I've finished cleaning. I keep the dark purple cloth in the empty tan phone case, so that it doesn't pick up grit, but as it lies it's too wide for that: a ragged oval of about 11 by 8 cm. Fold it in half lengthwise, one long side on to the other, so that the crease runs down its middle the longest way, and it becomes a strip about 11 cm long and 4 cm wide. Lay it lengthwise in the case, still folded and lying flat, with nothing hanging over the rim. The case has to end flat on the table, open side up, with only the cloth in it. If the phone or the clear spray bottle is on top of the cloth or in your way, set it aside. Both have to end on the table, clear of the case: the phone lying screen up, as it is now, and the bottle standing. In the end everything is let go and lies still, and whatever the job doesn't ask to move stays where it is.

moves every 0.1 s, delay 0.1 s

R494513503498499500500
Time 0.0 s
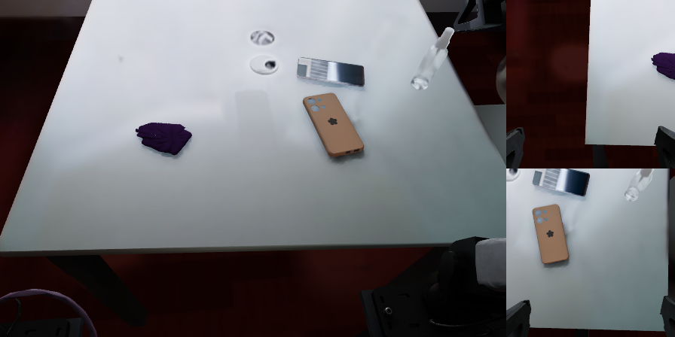C556 R576564352495588547599500511090 L401563332497588547600499509090

R487526507497498499500
R482537509496497499500
R486526509
R488523511499500499500
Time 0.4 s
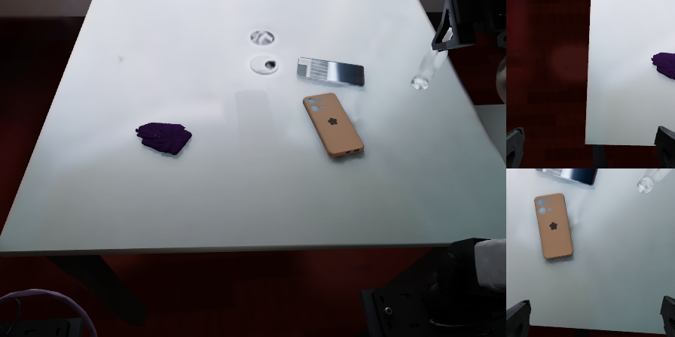C556 R571575353493591541599500516090 L401563332497588547600499509090

R487525514499500499500
R482535514497498499500
R487528511
R488526512498500500500
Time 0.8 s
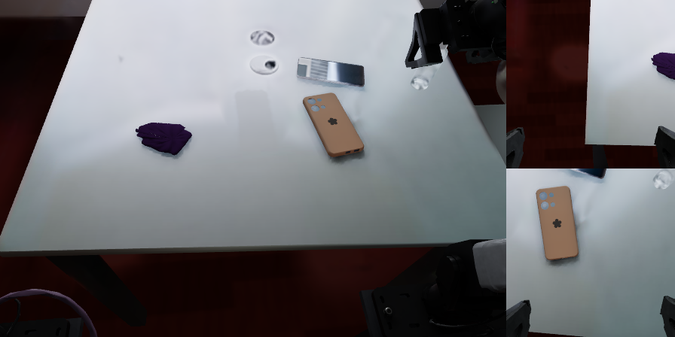C556 R566584355493593537598500519090 L401563332497588547600499509090

R487527513499500500500
R482536513497498499500
R486529510
R486527511498499499500
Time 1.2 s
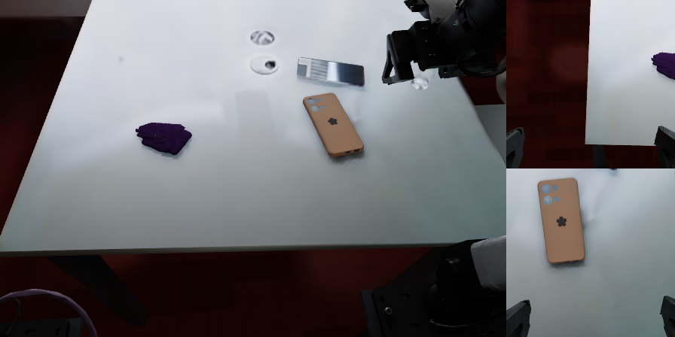C556 R561594358493594533598500522090 L401563332497588547600499509090

R486527513499500499500
R482536513497499499500
R486529509
R486529509498499500500
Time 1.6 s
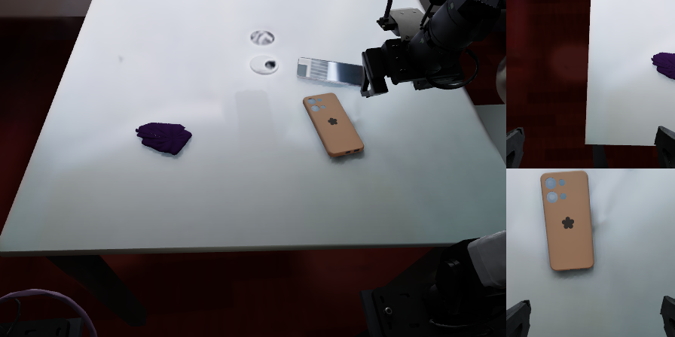C556 R556604361493595529597500524090 L401563332497588547600499509090

R485528511499499500500
R482534511497498499500
R486530509497499499500
R488525507498499499500
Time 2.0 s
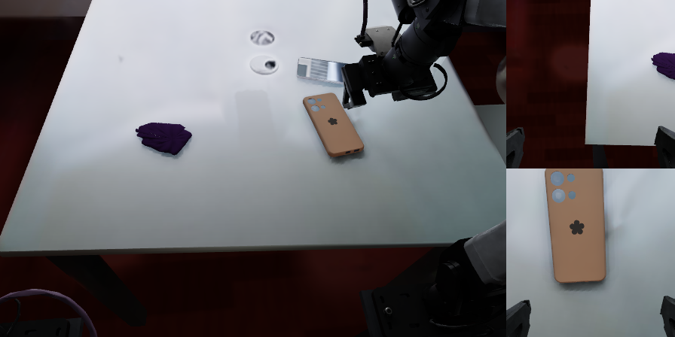C556 R552612363493596527596500526090 L401563332497588547600499509090

R491520507499500499500
R490519506498500499500
R491519503497500499500
R493516502
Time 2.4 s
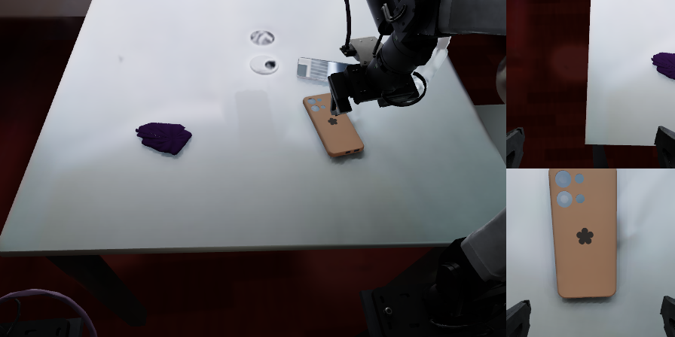C556 R549619366493596525596500528090 L401563332497588547600499509090

R494513502498500499500
R495512501
R495512500
R496511500498500499500
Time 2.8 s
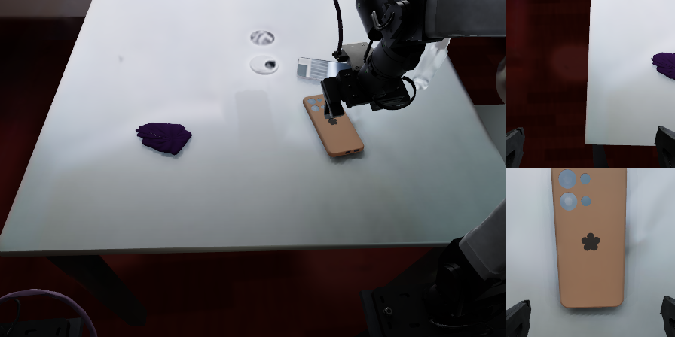C556 R547622367493597525596500529090 L401563332497588547600499509090

R496512500
R497511498497500499500
R498508497
R499505497
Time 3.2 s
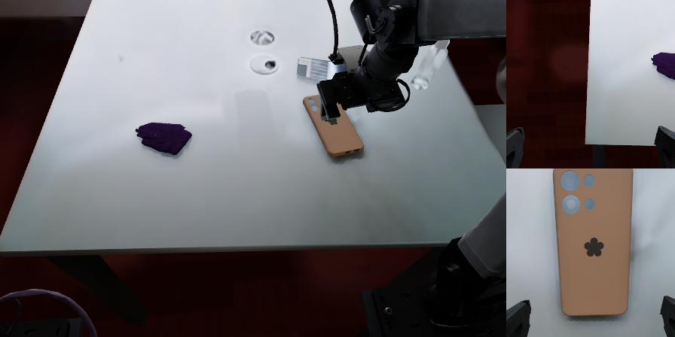C556 R546624367493597524596500529090 L401563332497588547600499509090

R499504497
R499504497
R499504497
R499503497
R500502498
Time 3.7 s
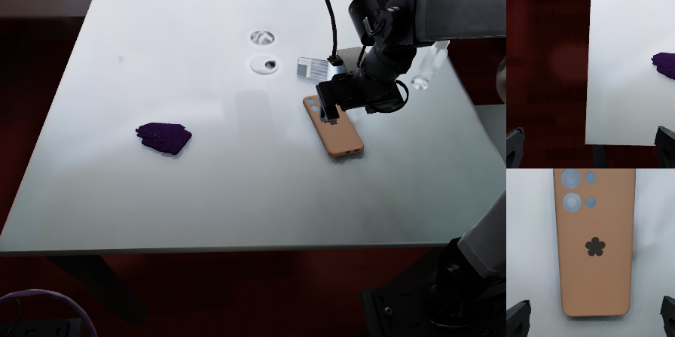C556 R546625367493597523596500529090 L401563332497588547600499509090

hold
hold
hold
hold
hold
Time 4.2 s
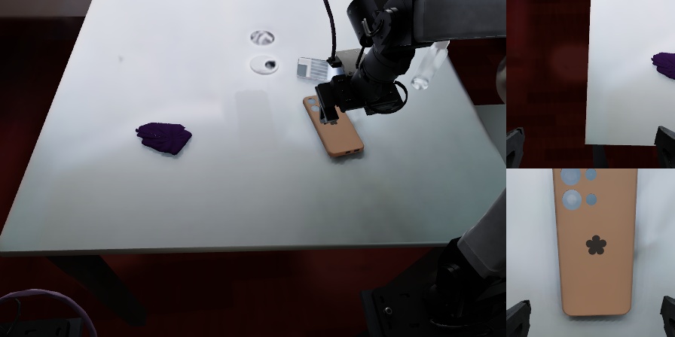C556 R546625367494597523596500529090 L401563332497588547600499509090

hold
hold
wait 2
R500511503
R500520504500501500500
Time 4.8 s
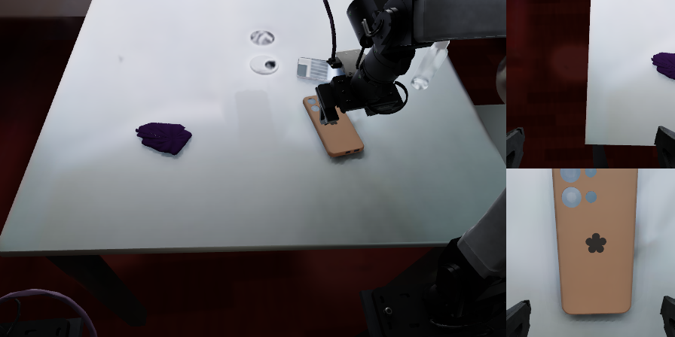C556 R546625366494597522596500529090 L401563332497588547600499509090

R500523504
R501524503
R501520503502502501500
R501517504503502501500
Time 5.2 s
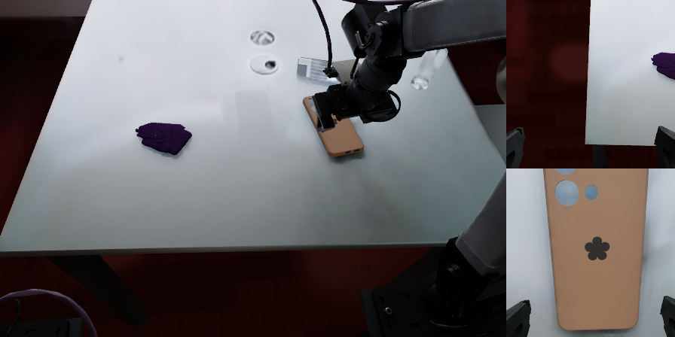C556 R546632367494598521596500528090 L401563332497588547600499509090

R501515504502502501500
R501510504
R501510503
R502510502
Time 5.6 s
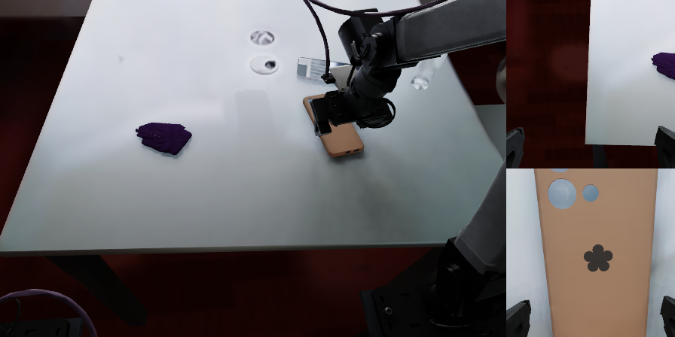C556 R546636368494597521596500527090 L401563332497588547600499509090

R502511500
R502512499
R502511499
R502508500
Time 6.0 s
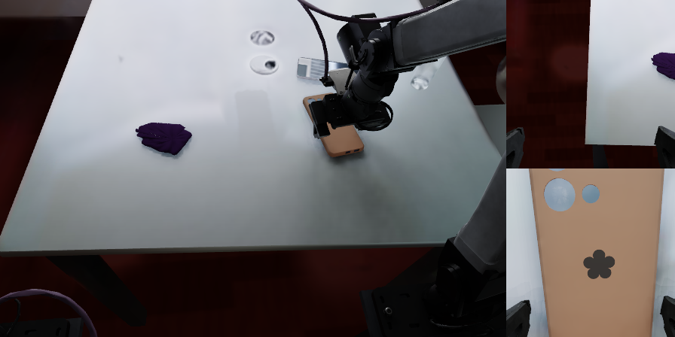C556 R546638368494597522596500527090 L401563332497588547600499509090

R502505500
R503504499
R503504498
R502503498
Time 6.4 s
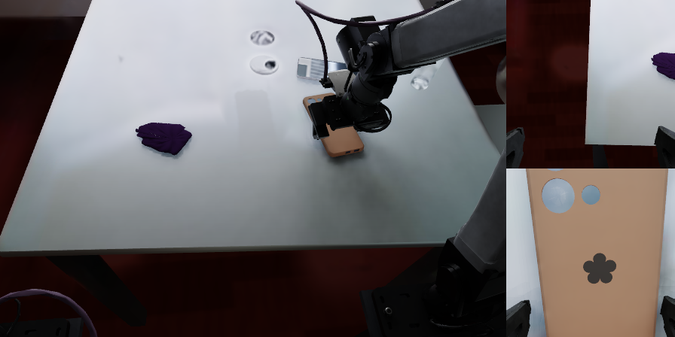C556 R546639368494597522596500527090 L401563332497588547600499509090

hold
hold
hold
hold
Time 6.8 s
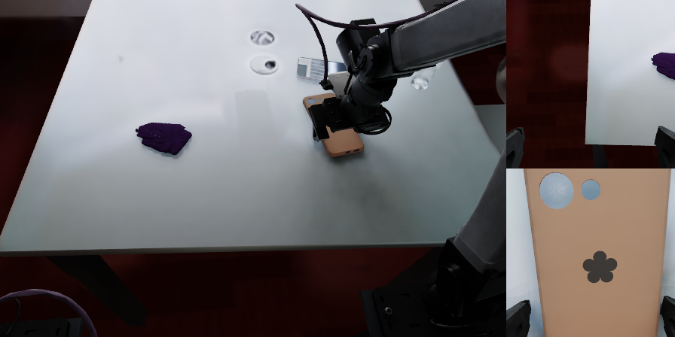C556 R546639368494597522596500527090 L401563332497588547600499509090

hold
R500500499500500500495
R500500500500500500495
R500500500500500500490
R500499500500500500490
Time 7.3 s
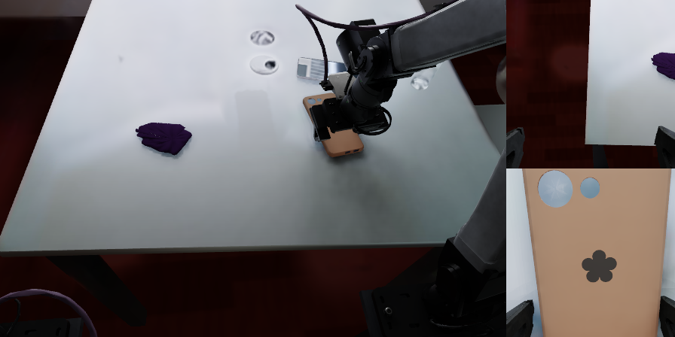C556 R546640367494597522596500527082 L401563332497588547600499509090

R500499500500500500490
R500499500500500500490
R500499500500500500495
R500499500500500500495
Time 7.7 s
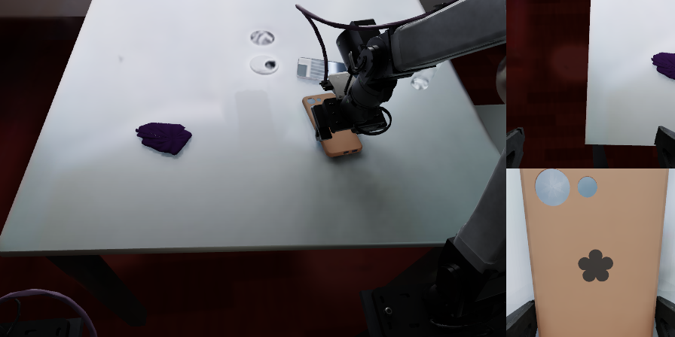C556 R546640367494597522596500527079 L401563332497588547600499509090

R500499500500500500495
R500499500500500500505
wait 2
R499484500 L513506505501500493500
R499469500 L527511510501500487500
R499466502 L528512510501499486500
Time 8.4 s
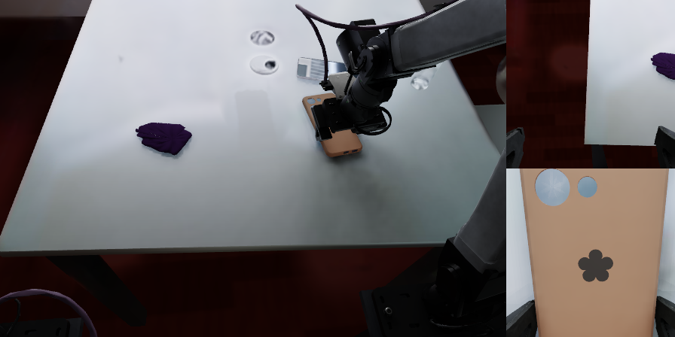C556 R546639367495598520596500527079 L403565332500589546599495510090

R496461503501500507500 L535511514503499482500
R493463501500501513500 L537511517504498480500
R493471499499501513500 L533509515504499482500
R489471498498501517500 L536508516505499481500
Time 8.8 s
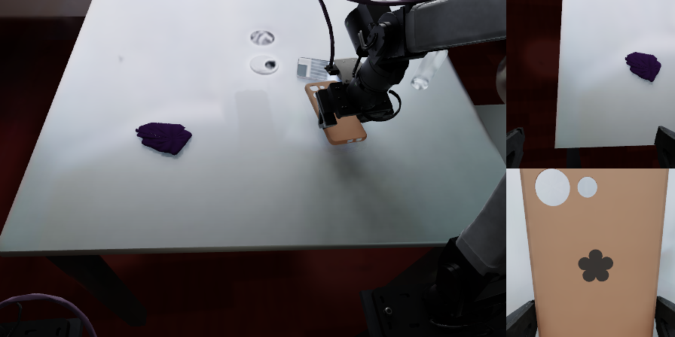C556 R546629367488597521597506525079 L413570335514588545597480510090

R484470498497500521500 L538507518506498479500
R485472500498500519500 L534505516506499482500
R483469500499501521500 L536503517506498481500
R480467499499501523500 L539502519507498479500
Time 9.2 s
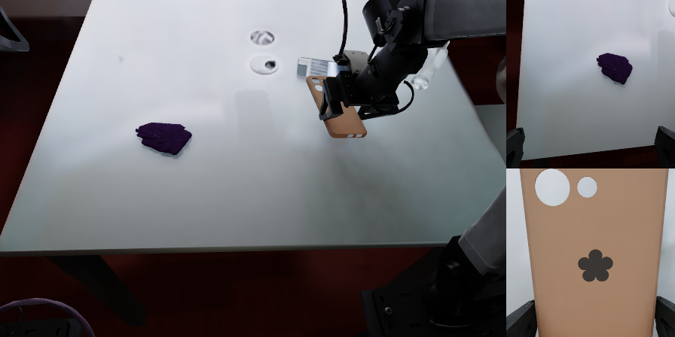C556 R543624367474595517595522522079 L422575339526584547593464512090

R482470499499500521500 L534501516507499482500
R480469500499500522500 L536502516506499480500
R478468500499500524500 L539501518507498479500
R480471499500500521500 L535500516507499481500
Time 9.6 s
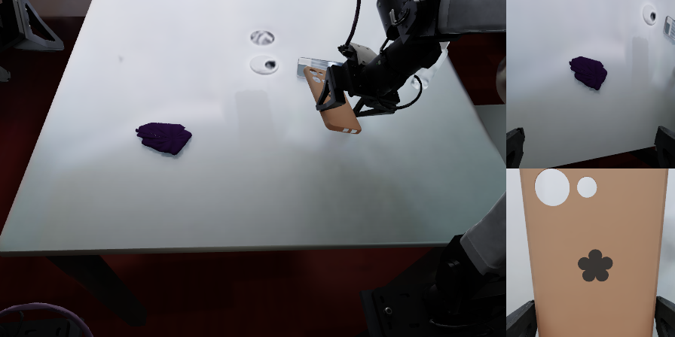C556 R540619365457589514589541519079 L432580343539578549585449513090

R478470499500500523500 L537500517507499480500
R475469499500501525500 L538498520508499478500
R478473499500500522500 L534496517508499481500
R475475498500500523500 L536497517507500480500
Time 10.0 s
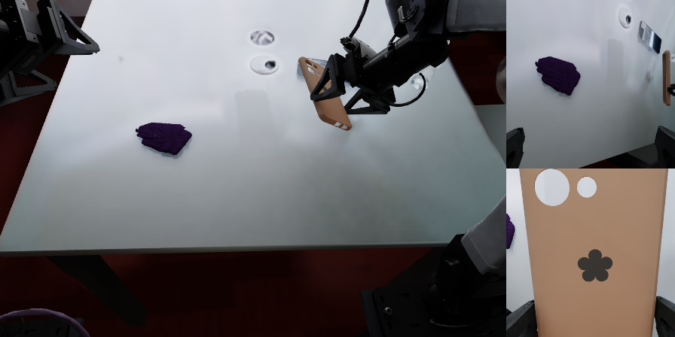C556 R535614365441580512581557514079 L442585346551569551575435513090

R473477496500501525500 L539497520508499478500
R476479497500501522500 L534498518507500481500
R474478498501500524500 L536501518506500479500
R470475500502500526500 L538499521507499478500
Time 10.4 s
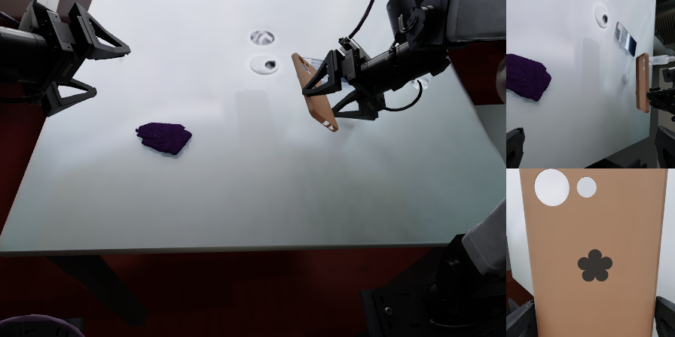C556 R530612363430570511571570509079 L451588350560560553565425512090

R474477499502500523500 L534496518507500481500
R473475499502500524500 L537497518507500479500
R469472500503500526500 L538494520508499477500
R472473499504499523500 L533494516508500480500
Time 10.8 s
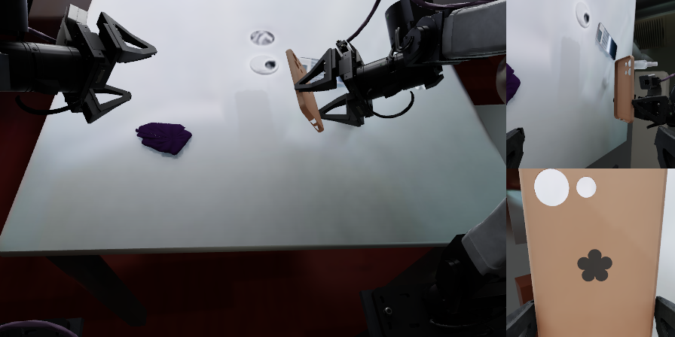C556 R524611362418557512557582503079 L460593354568549555551415513090

R471472499503499524500 L535494516508500479500
R470469501504499526500 L537490519509499477500
R474471501505499523500 L533489516509500480500
R474471500505499523500 L532491515509499480500
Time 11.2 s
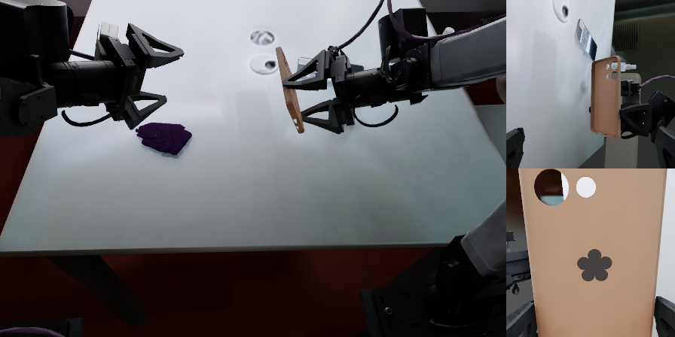C556 R516609359409538513538592497079 L473599359576535555534407513090

R475471502505499522500 L528487515510498480500
R476474501505498522500 L528488515510498481500
R482478501505498517500 L519488510508498485500
R485478501506498515500 L515485509508498487500
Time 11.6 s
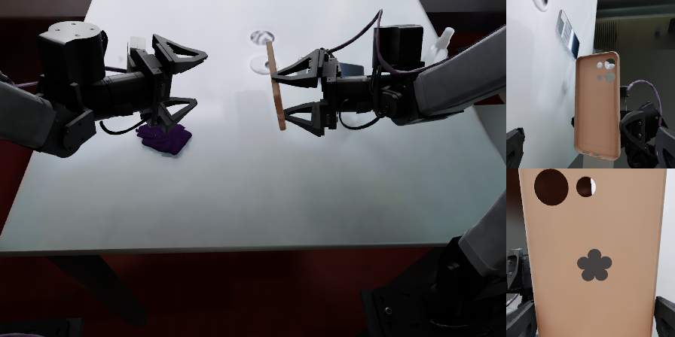C556 R510606359404522515522597493079 L481602362579522556520403511090

R487477500507498513500 L514482508508498487500
R487481498506498512500 L515487508507498488500
R489484496505498511500 L514489507506499490500
R490485497505498509500 L512486508507499491500
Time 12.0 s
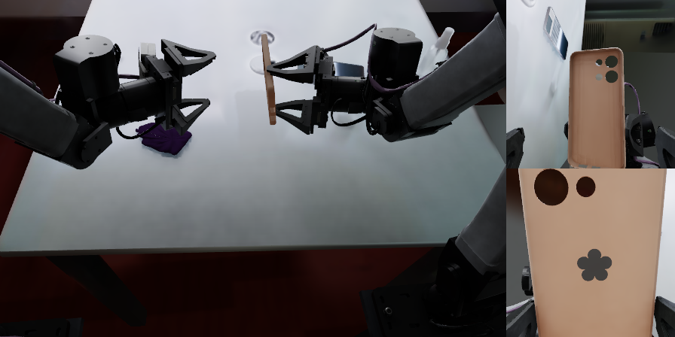C556 R507603360402513516512599493079 L485603363580515558512401510090

R491486497506499508500 L511483509508498491500
R492487498506499508500 L511484508508498491500
R492490497506500507500 L511487506507499492500
R493491498505500506500 L509488506506499493500
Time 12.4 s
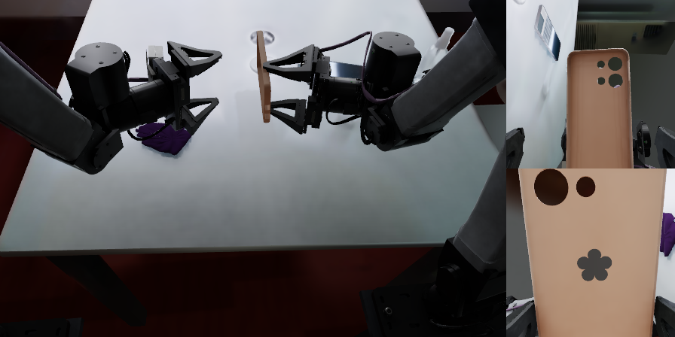C556 R505602359401506515505600493079 L488603365580510559506400508090

R495491498506500505500 L506486505506499494500
R497491499506500504500 L504485504506499495500
R498493500506500503500 L503486503505499496500
R498495499505500502500 L503488503505500497500
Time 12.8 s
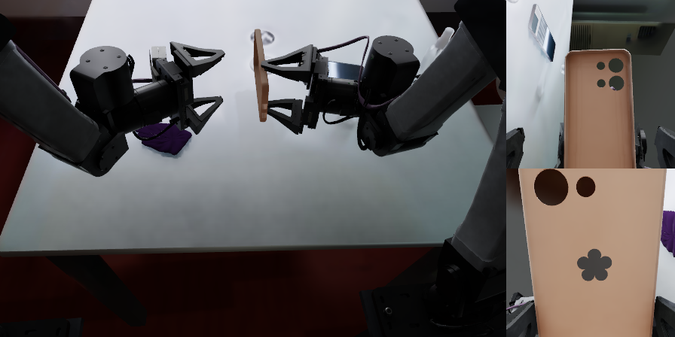C556 R504600359401503515502600493079 L488603366580507559504400507090

R498496499505500501500 L504489502504500497500
R499498499504500501500 L503491502504500497500
L502495501
hold
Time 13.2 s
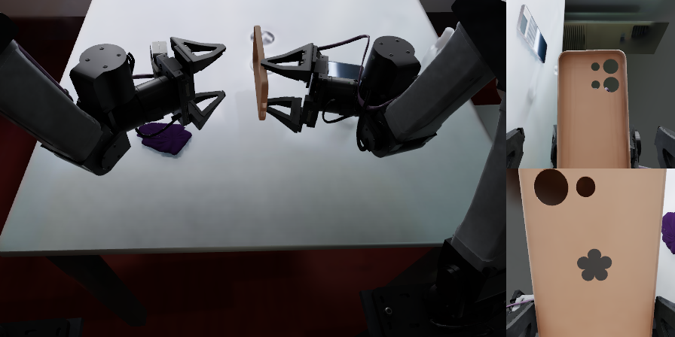C556 R504599359401501515501600497079 L489600366580502559501400503090

hold
hold
hold
hold
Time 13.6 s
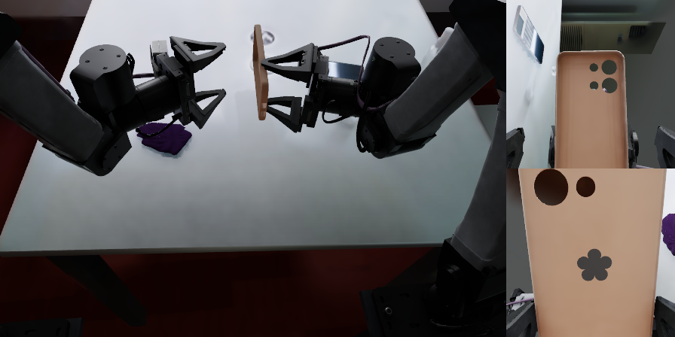C556 R504599359401501515501600498079 L489600366580502560500400502090

hold
L511501504500501500500
L521500507500502500500
L519501506
L518504506499502501500
L514508506497502501500
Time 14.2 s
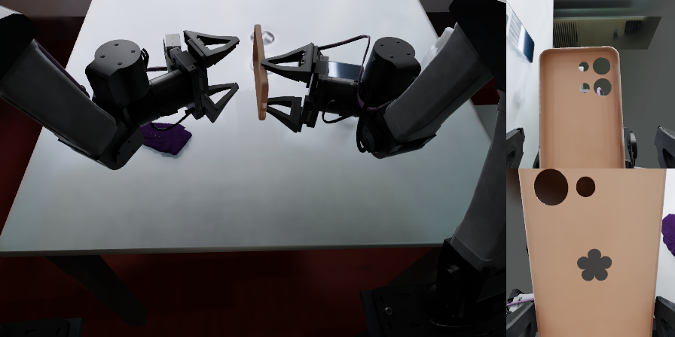C556 R504599359401501515501600498079 L495597368582498557499400499090

L513510507497501502500
L511510505497501502500
L509509504497500502500
L507508505497500502500
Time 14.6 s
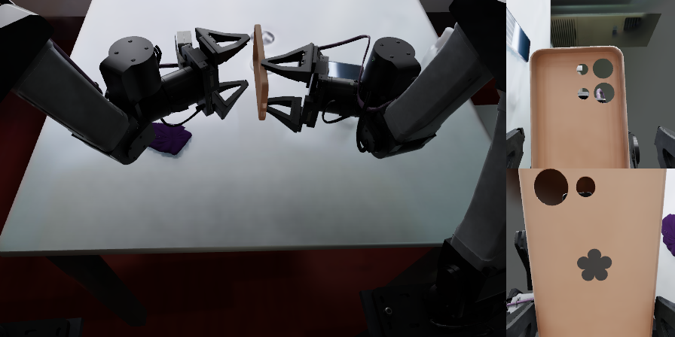C556 R504599359401501515501600498079 L499597371583497556498400498090

L507509505496500502500
L507509505496500502500
L508509505496500502500
L506510503496500502500
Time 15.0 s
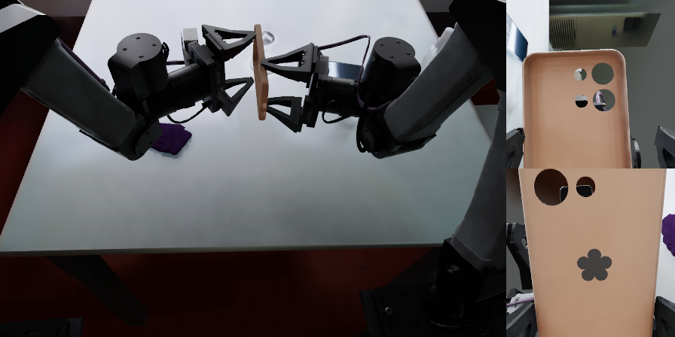C556 R504599359401501516501600498079 L501597372583497556498400498090

L506510503497500502500
R499499498 L508509503497500502500
R499499497 L508508502497500502500
R499498496 L506508501497501502500
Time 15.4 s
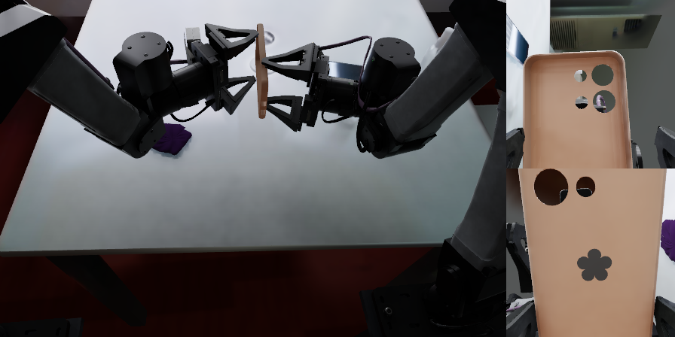C556 R504600360402502519501600497079 L502598374582498557498400499090

R498498495500496500500 L505507499497501502500
R497498495500496500500 L505507499497501502500
R497498495500496500500 L505507499497501502500
R498497495501497500500 L505506499498501502500
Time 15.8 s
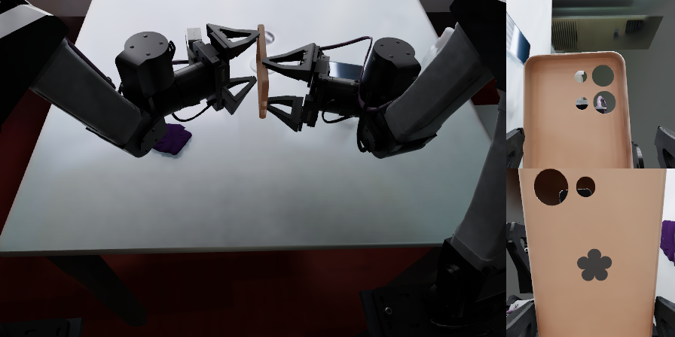C556 R504600360402502519501600497079 L502598374582499557499400500090

R498497495501497501500 L504505499
R498496495502497501500 L504504498
R497496495502497501500 L503504498
R497496495502497501500 L503503498
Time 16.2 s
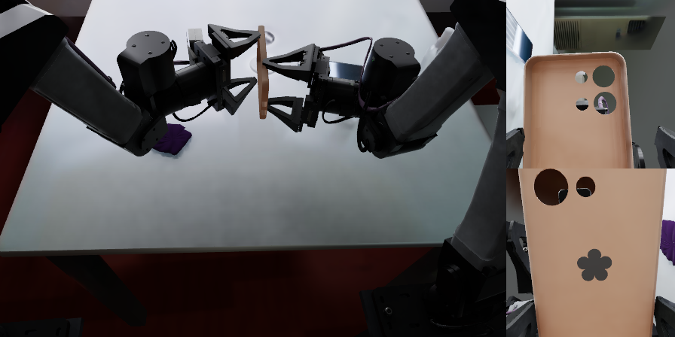C556 R504601360402502519502600496079 L503599374582500557499400501090

R497496495502497501500 L503503498
R497496495502497501500 L502503498
R497496495502497501500 L502503498
R497496495502497501500 L502503498
R497496495502497501500 L502503498
R497496495502497501500 L502503498
R498496495502497501500 L502503498
R498496495502497501500 L502503498
R498496496502497501500 L499504496
R498496496502497501500 L496504494
R498496496502497501500 L495505493
R498496496502497501500 L492505492
R497496496502497501500 L490505491
R498496497502498501500 L488505490
R498496498 L489505491
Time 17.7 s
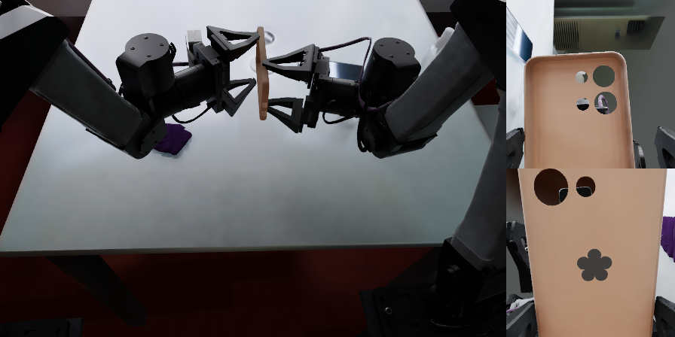C556 R504600359401502515501600495079 L502599373582500557499400500089

R499497501 L490503493
R504500512500507500500 L491498495
R509501520500511499500 L491499496
R508502520500511499500 L491499496
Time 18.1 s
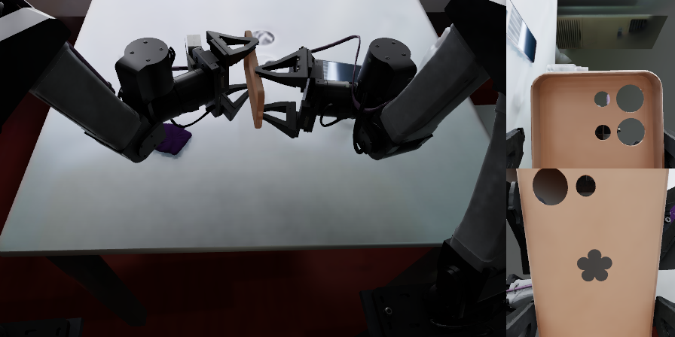C556 R501599354400501506500600498079 L502601372582500557500400501089

R507502518500510499500 L490499496
R507501517500510499500 L491499497
R506500516500509500500 L493497498
R504500512500507500500 L496497500
R501499507500504500500 L496496502
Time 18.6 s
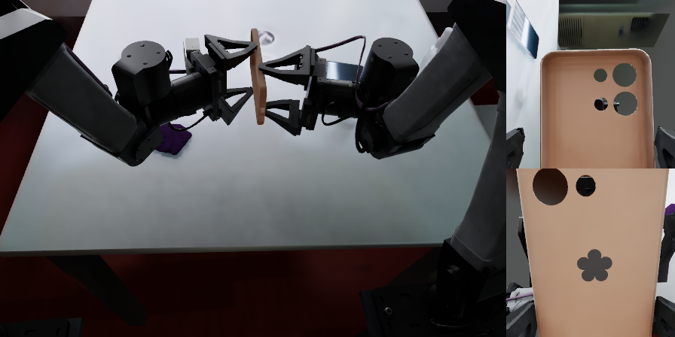C556 R503600357401501513501600497079 L501601370583501556500400502089

R499499503 L496496503
L497496503
R499501496 L499494502
R499502494 L500493501
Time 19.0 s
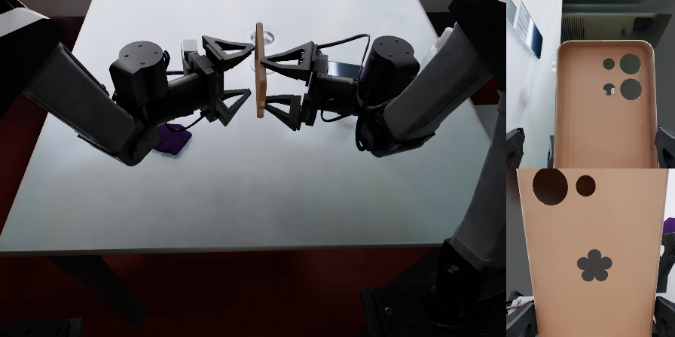C556 R503599360401501516501600498079 L500602370583503556501400503089

R499502495 L501493501
R499502495 L501494501
R499502495 L501496501
R499502496 L501497501
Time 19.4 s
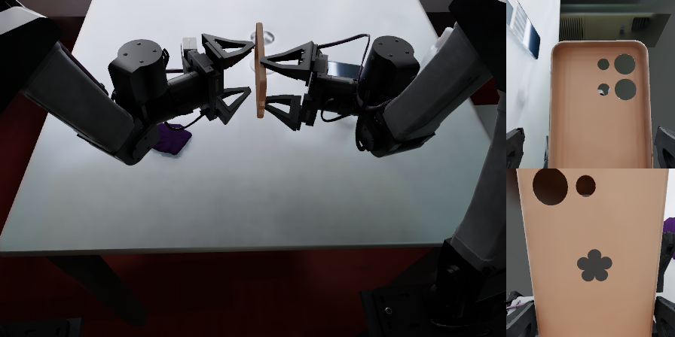C556 R503599359401501516501600498079 L500601370583502556501400502089

R499501497 L500497501
R500501498 L501497501
R500501498 L501497501
L501498501
